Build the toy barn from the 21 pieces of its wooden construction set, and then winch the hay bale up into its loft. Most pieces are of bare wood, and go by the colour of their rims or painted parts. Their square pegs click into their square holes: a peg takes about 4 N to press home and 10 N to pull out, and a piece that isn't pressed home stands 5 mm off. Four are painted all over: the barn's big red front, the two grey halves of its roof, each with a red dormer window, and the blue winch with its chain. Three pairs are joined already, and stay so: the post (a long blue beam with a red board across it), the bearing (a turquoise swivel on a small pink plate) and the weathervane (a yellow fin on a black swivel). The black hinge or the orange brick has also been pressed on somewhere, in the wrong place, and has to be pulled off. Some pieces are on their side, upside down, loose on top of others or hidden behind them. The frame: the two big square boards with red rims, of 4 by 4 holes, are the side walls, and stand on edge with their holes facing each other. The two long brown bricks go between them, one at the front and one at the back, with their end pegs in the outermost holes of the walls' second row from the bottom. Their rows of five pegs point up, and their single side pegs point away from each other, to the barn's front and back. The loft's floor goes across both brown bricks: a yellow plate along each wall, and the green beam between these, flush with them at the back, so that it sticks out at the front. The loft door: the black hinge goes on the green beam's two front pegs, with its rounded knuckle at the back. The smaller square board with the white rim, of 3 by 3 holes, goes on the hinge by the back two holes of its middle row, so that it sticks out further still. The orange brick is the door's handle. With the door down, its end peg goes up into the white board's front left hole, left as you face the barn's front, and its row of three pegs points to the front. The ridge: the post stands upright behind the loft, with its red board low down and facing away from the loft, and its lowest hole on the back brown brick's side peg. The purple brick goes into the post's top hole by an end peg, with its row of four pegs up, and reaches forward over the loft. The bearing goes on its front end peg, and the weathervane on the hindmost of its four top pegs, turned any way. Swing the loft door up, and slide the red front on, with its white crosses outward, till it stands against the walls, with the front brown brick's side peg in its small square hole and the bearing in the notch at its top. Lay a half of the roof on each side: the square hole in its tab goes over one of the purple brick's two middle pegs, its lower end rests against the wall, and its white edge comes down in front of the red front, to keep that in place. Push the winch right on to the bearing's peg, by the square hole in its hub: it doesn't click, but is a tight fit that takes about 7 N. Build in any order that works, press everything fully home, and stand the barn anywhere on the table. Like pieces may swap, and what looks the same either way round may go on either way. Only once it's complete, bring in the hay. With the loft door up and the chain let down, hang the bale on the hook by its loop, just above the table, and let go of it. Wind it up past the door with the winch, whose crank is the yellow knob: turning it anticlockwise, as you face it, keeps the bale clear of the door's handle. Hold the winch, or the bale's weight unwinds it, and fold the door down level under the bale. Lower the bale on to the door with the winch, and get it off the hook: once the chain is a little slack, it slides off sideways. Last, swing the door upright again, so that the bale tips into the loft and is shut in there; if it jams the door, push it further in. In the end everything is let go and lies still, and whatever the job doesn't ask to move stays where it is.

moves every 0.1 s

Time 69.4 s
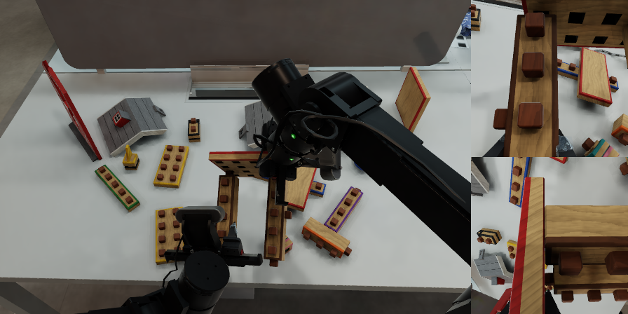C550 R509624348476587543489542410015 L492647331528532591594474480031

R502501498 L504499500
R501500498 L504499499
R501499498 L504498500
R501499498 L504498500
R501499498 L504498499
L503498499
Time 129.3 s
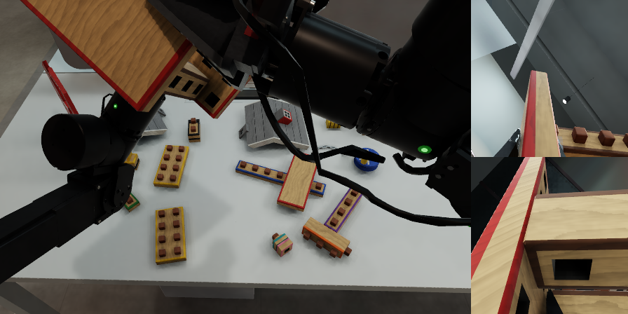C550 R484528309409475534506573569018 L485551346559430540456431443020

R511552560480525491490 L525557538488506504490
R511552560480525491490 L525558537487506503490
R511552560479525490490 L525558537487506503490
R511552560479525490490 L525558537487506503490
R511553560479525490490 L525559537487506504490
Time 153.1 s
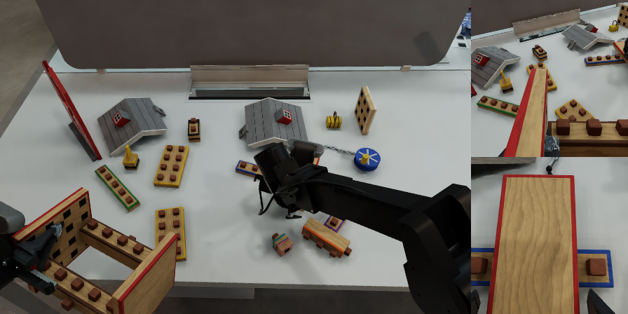C550 R531668369520575564594504466072 L427621318544528585588503453015

R501498503503503497500 L509509490497505496490
R503497502503503497500 L509507493497505495490
R505496501503502497500 L509506494497505494490
R505496501502502497500 L509505495497505494490
R505496501502502497500 L510505495497505494490
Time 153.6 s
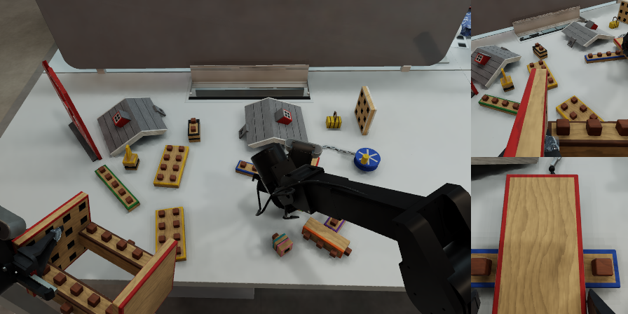C550 R530668369521574564594504465072 L427622317545529585588505452015

R505496501502502497500 L510505495497505493490
R504497501501501498500 L508504496497504495490
R502498500 L504503498498502496490
L502502499
hold
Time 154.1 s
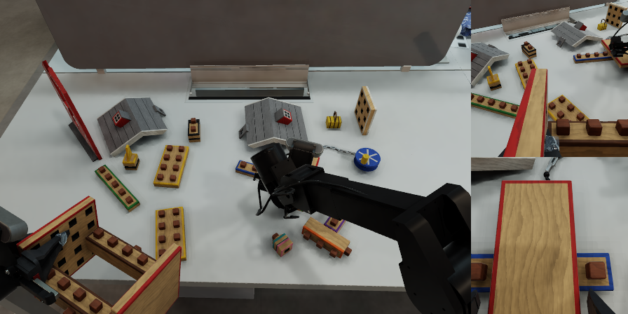C550 R531668369523573565593503464072 L429623316549529582586499449015

hold
hold
hold
R501502504501500499500
R502504506
R503506508
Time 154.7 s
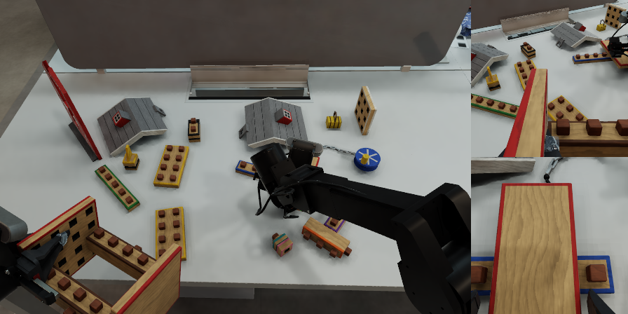C550 R531668370523572565593502464072 L429623316549528582586498449015

R503507508
R503506508
R501506508
R500507508501500500500
R499506505
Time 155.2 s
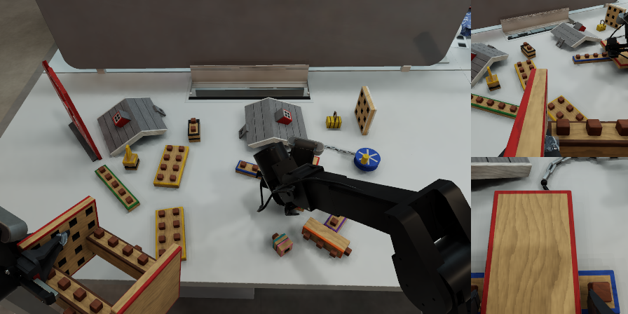C550 R533670373524571566593502463072 L429623316549528582586498449015

R500503503
R500502502
R500502502
R500502502
R500502501
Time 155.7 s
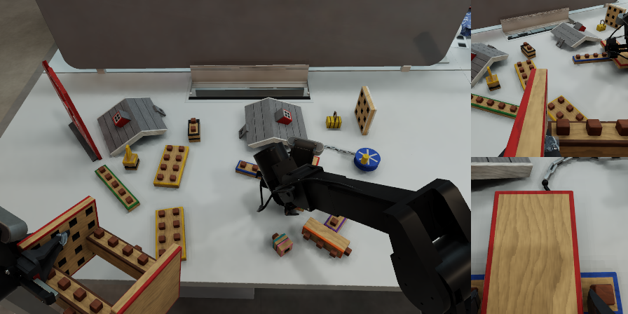C550 R533670373524571566593502464072 L429623316549528582586498449015

hold
R500501501500500500460
R500501500500500500460
R500501500500499500460
R500501500500499500460
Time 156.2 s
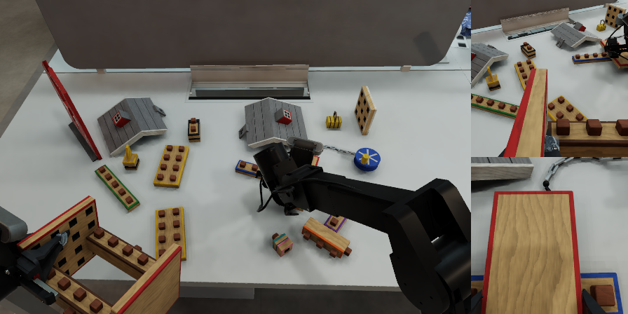C550 R533671374524571566593502464063 L429623316549528582586498449015

R499501499499500500460
hold
hold
hold
hold
R501490499
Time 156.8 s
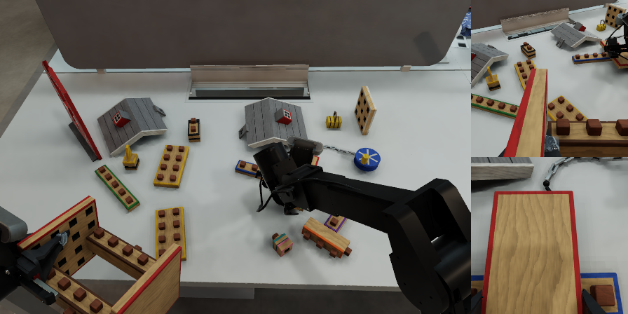C550 R533670374524571566593502464063 L429623316549528582586498449015

R501479499499500501490
R508464503499500501490
R515451509500501502490
R530451514
R541460514500500501490
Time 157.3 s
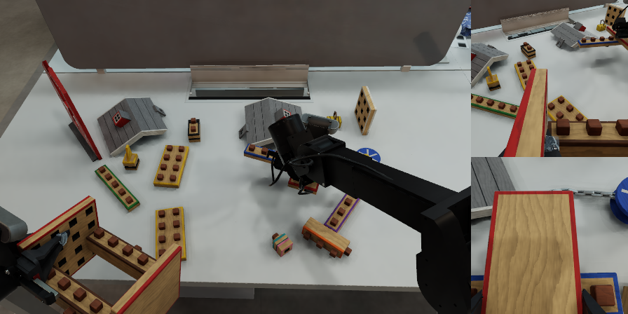C550 R541656376524574563593502463063 L429623316549528582586498449015

R541472511
R536477509500499501490
R531480508
R530481507501498502490
R532479507502498502490
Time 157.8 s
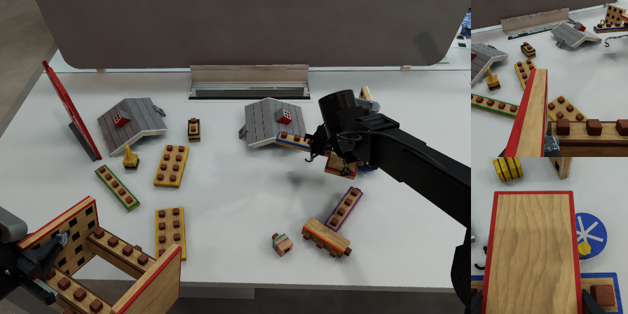C550 R559649379523577560593501463063 L429623316549528582586498449015

R533480506
R533484508503498501490
R533488509502498501490
R532490510503498501490
R532493513504498500490
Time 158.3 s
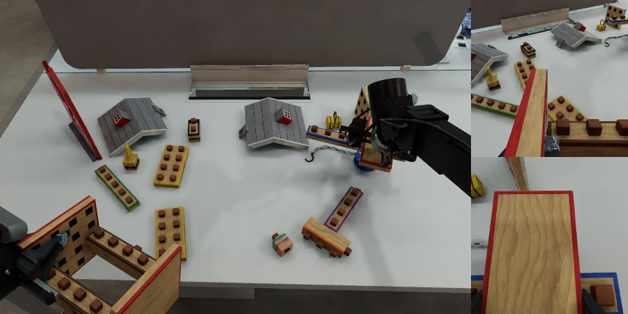C550 R577647381522578559593502463063 L429623316549528582586498449015

R532496516505497500490
R531499517505497500490
R531502516505498500490
R531502516505498500490
R531501516505497500490
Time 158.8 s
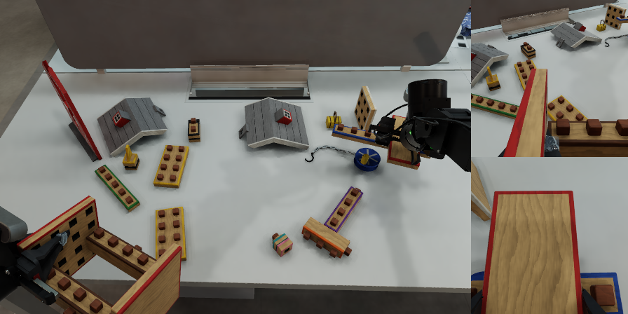C550 R594651385521577560594502465063 L429623316549528582586498449015

R532503514505497500490
R532503513506497499490
R531503512506498499490
R528510510506498499490
R522514508505497499490
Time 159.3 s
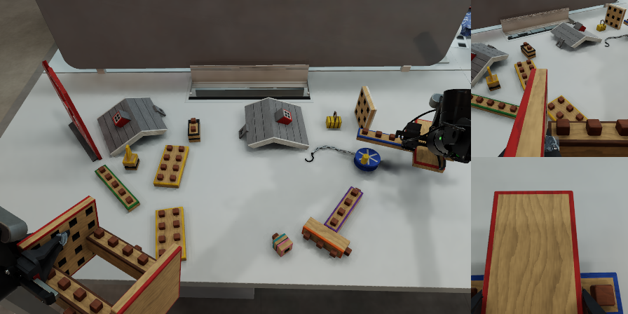C550 R610658387522575562594501465063 L429623316549528582586498449015

R517513507505497499490
R513507507505498499490
R508505508506498499490
R504504507505498499490
R502504507504498500490
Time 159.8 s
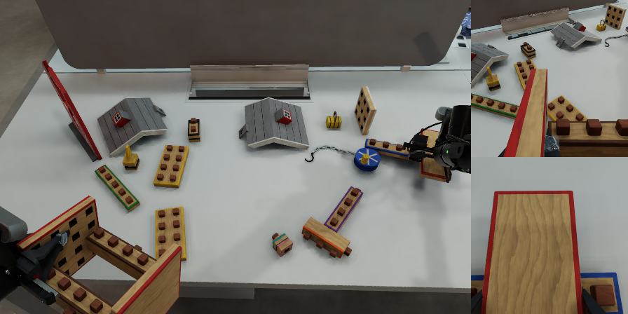C550 R616666387522574563594501466063 L429623316549528582586498449015

R502501507504499500490
R501500506505499500490
R502500505505499500490
R502499506504499500490
R502499507504499500490
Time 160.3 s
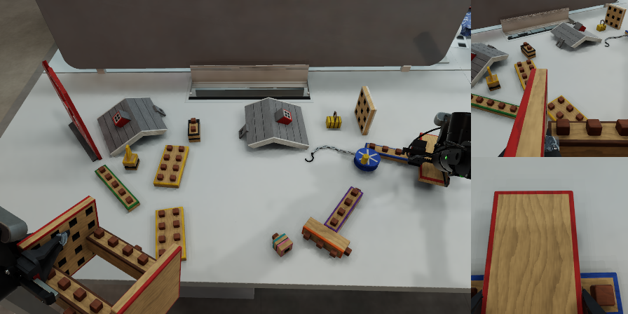C550 R617670387522574564594501466063 L429623316549528582586498449015

R500497507504499500490
R500495506504499499490
R500495505503499499490
R500495504503499499490
R500495504503499499490
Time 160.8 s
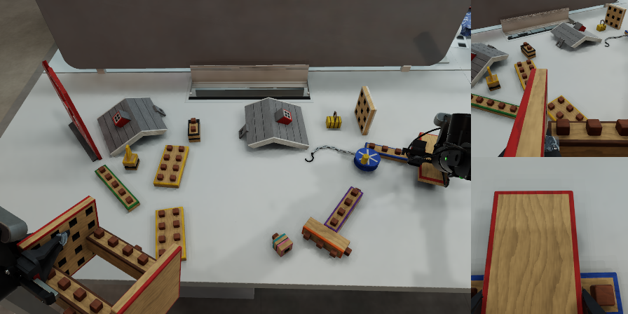C550 R617670388521573565594502467063 L429623316549528582586498449015

R500495504
R500495504
R500495503
R500496502
R500497502
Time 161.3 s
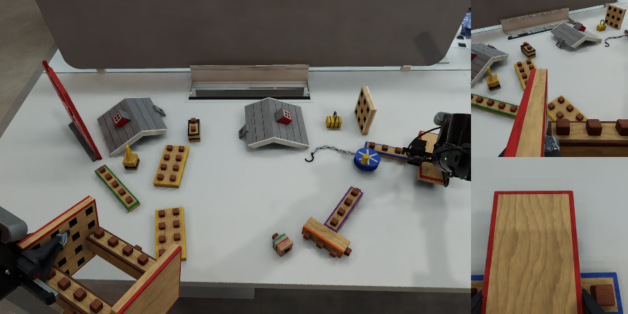C550 R617669388522572566595501468063 L429623316549528582586498449015

R500497501
R500498501
hold
R500501501
R501504502501501501490
R501506503
R500506501
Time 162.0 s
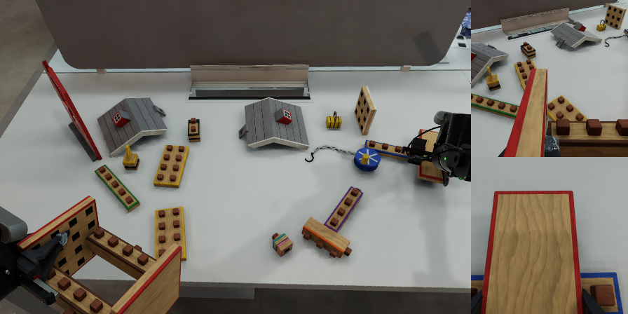C550 R617670389522571567595501468063 L429623316549528582586498449015

R500505500
R500503500
R500503500
R500503500
R499503500
R500503500
R500502500
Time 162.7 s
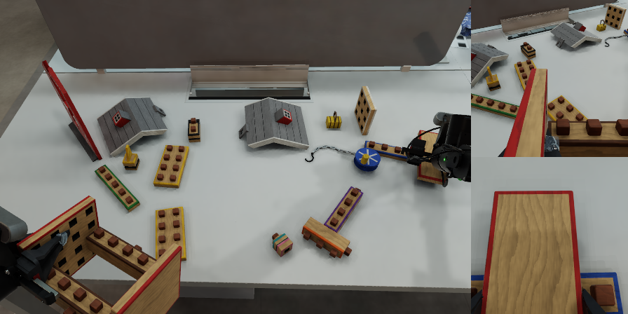C550 R617670389522571567594502467063 L429623316549528582586498449015

hold
hold
hold
R499502498499500500514
R498504496499500500513
R496495488499500501510 L497503511499499503490
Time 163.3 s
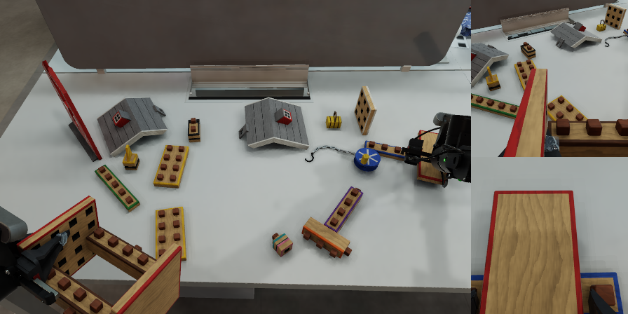C550 R617670389522571567594502467074 L429623317550528582586498449015

R494486479 L494506522498498505490
R492476474499497502500 L492507532499495508490
R492472473500495502500 L492504537500494509490
R493477474500494502500 L492501535502494509490
R492479473500493502500 L495500536503493508490
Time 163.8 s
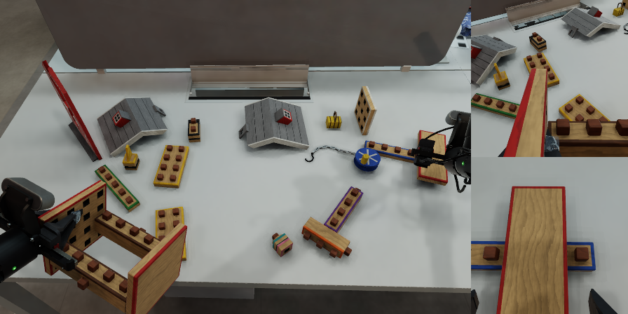C550 R614658378517570569596505472074 L429629330544536582587504451015

R491478472500491503500 L498500538504493507490
R491475471501490503500 L499498540505492507490
R493486481500493502500 L497494527505493506490
R490489479500492502500 L500492527506493505490
R488487472500491502500 L506494532507493504490
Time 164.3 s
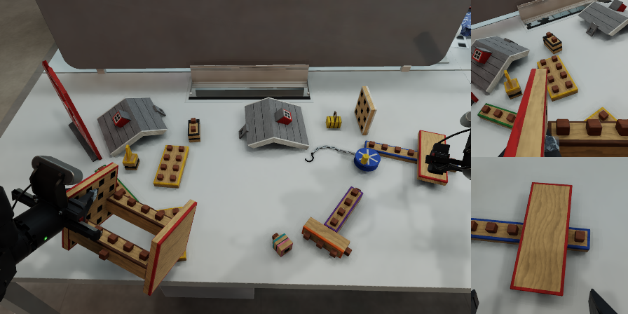C550 R612648368507568573598508483074 L431633344537538585589510456015

R486478469502489503500 L508495538508491505490
R491486481501493502500 L501490526508492504490
R488491479500492502500 L504487525510492503490
R485490471501491502500 L512489529510491502490
R482483467503489502500 L517490533511490502490
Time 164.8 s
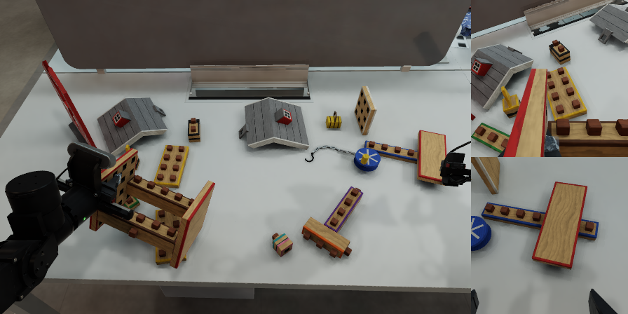C550 R607638357497564577599511496074 L439636355530536588591516462015

R488490479502493502500 L507486523510492501490
R485494479501492502500 L508484521511491500490
R482493472502491502500 L516486523512490499490
R480487467504489502500 L524488525513490498490
R485493479502492502500 L512484518512492498490
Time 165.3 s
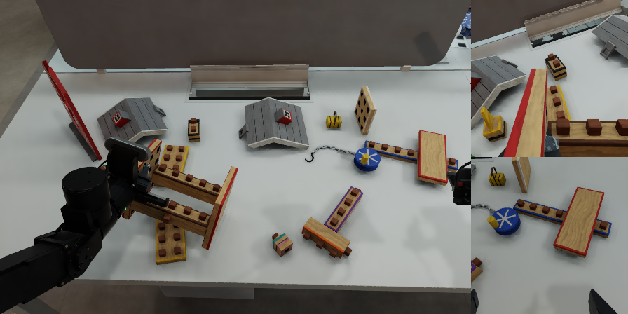C550 R602631346487558581599511508074 L451640363525530592593518469015

R483496478502492502500 L511481514513490497490
R480495471503491502500 L518483514514489495490
R476490467505490502500 L526487514514489494490
R483496479503492502500 L515484510512491495490
R482499479502492502500 L512483505512490494490
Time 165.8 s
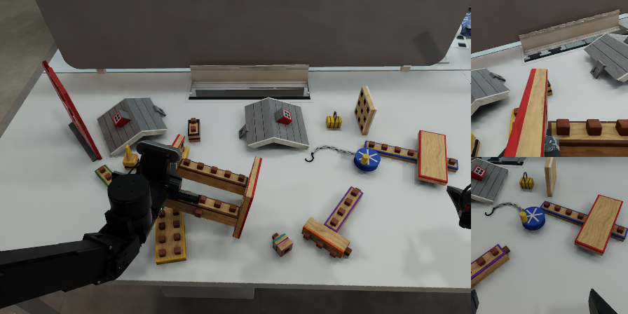C550 R594626335478552583598510519074 L463641367520520596596516476015

R478499472504491502500 L517486503513488492490
R473495467506489502500 L524488501514488490490
R481498479503492502500 L515485501511492492490
R480501479504492502500 L510487497511491491490
R478502474505491501500 L510491495511489490490
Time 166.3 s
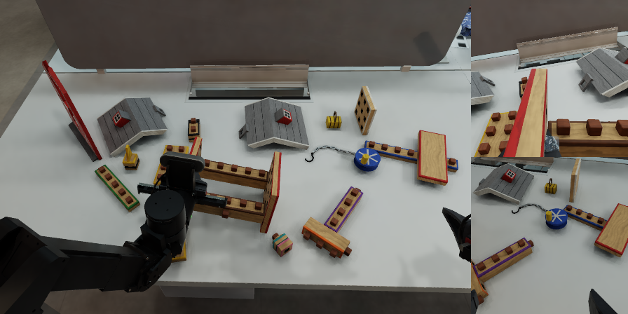C550 R586624324469544585595507531074 L474645366514511598598511485015

R476500474506490501500 L513493493511489489490
R479501478504492502500 L512491493510492490490
R482503482503493502500 L504492495508492492490
R484504485503494502500 L498493497507492493490
R486504488502495502500 L495493499507492493490
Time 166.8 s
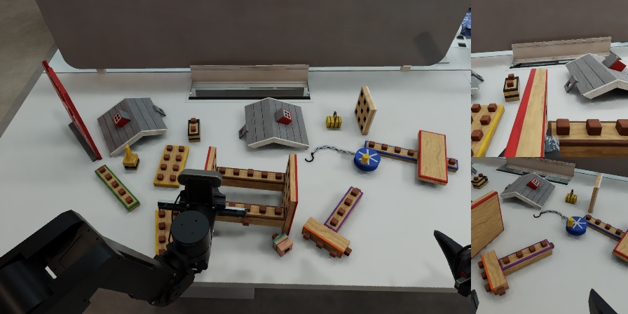C550 R579622316462536585592502540074 L482649362512504599599504488015

R489504490501495502500 L495493499506492494490
R490504491501496503500 L494493499505492495490
R490504491501496503500 L494493498505493496490
R490503492501496502500 L495494498505494496490
R490504492500496502500 L495495498504494497490
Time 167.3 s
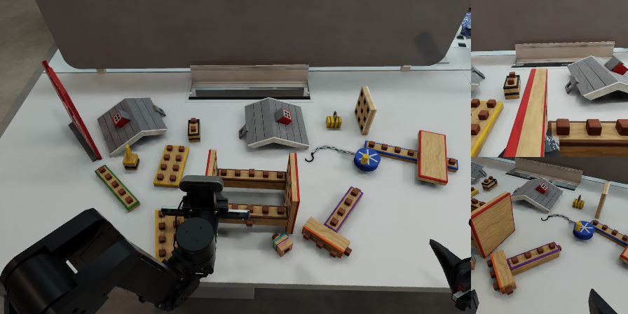C550 R576622313459533585590499543074 L482651362509501600600500491015

R492504493500497503500 L495495498504494497490
R494504495499498503500 L494493499503495498490
R495504497499498503500 L493492500503495498490
R496504498499498503500 L493492500503495499490
R496503498499498503500 L493492500503495499490
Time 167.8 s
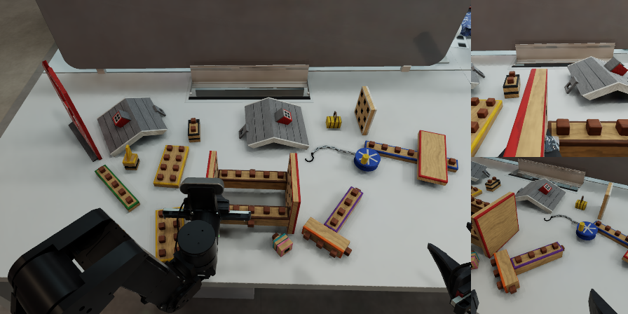C550 R575623312458532585590500544074 L483651361508500600600499492015

R496502498499498502500 L493492500503495498490
R497502498 L493493500502496498490
R498502499 L496493500502497498490
L498494500
L499494500
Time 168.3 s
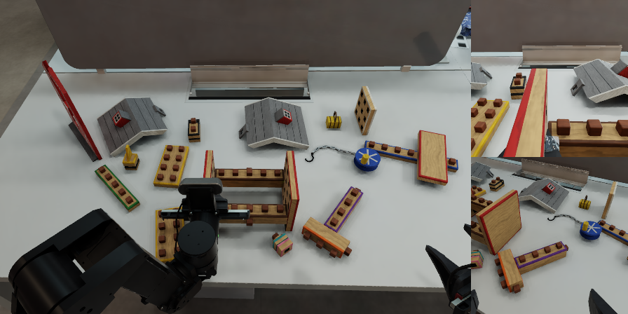C550 R574623311457532584589501546074 L481650361504499600600499496015

L500495500
L500497500
hold
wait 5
L501503500
L502506500
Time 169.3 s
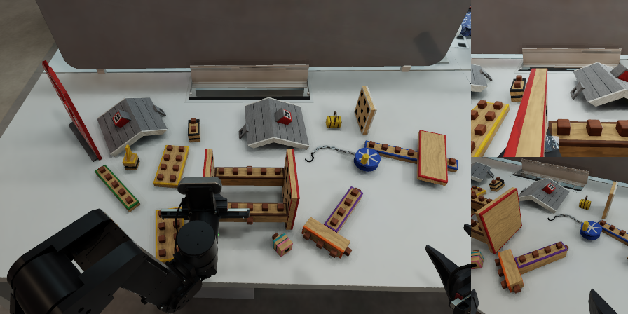C550 R574623311457532584589501546074 L481649361504498600600498496015

L501508500
L502511499500500500490
L502510499
L501506499
L500503500
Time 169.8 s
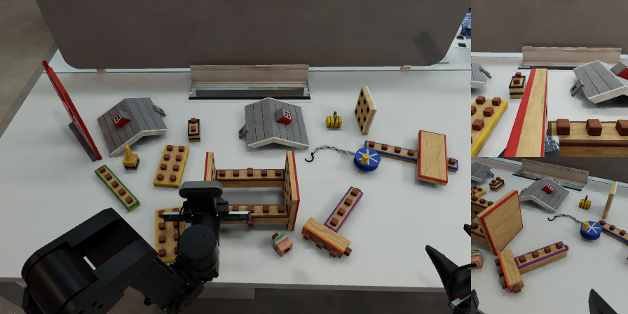C550 R574623311457532584589501546074 L482652361504497600600498496015

L500503500
L500504500
L500504500
L500503500
L500502500
L500502500
L501502500
L500502500
L500502500
L500502500
L500502500
L500502500
L501502500
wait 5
L500501500500500500514
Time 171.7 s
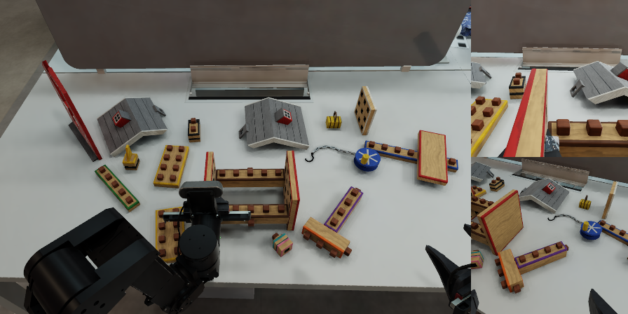C550 R574623311457532584589501546074 L482652361504497600600497496016

L500501500500500500512
L499501488500499501509
L499506476498499504500
L498500467498499504500
L496493464499499503500
